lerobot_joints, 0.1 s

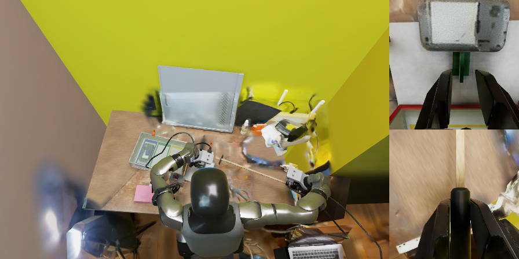R joints 4 -90 21 39 46 -28 72, 160 -377 98, 20 38 -90, 88 -47 -1, 18. L joints -82 36 -79 15 -12 35 -63, 294 33 45, -7 -21 -98, -96 29 1, 24. Camera -143 41 1156, 50 1 -87, -3 -100 -2
{"right_j1.pos": 3.9, "right_j2.pos": -90.1, "right_j3.pos": 21.1, "right_j4.pos": 38.6, "right_j5.pos": 46.5, "right_j6.pos": -28.3, "right_j7.pos": 72.5, "right_grip.pos": 22, "left_j1.pos": -81.6, "left_j2.pos": 36.0, "left_j3.pos": -79.0, "left_j4.pos": 14.8, "left_j5.pos": -12.2, "left_j6.pos": 34.7, "left_j7.pos": -62.8, "left_grip.pos": 30}

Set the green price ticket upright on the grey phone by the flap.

{"right_j1.pos": 3.9, "right_j2.pos": -90.1, "right_j3.pos": 21.1, "right_j4.pos": 38.6, "right_j5.pos": 46.5, "right_j6.pos": -28.3, "right_j7.pos": 72.5, "right_grip.pos": 0, "left_j1.pos": -81.6, "left_j2.pos": 35.1, "left_j3.pos": -78.9, "left_j4.pos": 16.1, "left_j5.pos": -11.9, "left_j6.pos": 32.6, "left_j7.pos": -62.6, "left_grip.pos": 30}
